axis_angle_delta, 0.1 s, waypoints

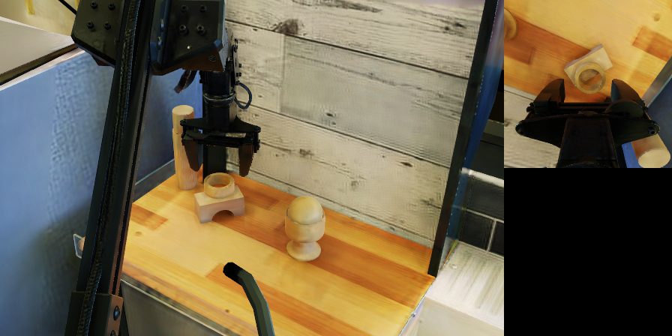R 399 223 74, 1 1 -100, -43 90 0, 56. Camera -125 -213 507, 67 50 -55, 59 -81 0

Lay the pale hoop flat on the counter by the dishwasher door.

position: -0.5 0.3 -1.0; rotation: -0.35 0.84 0.42 1.4
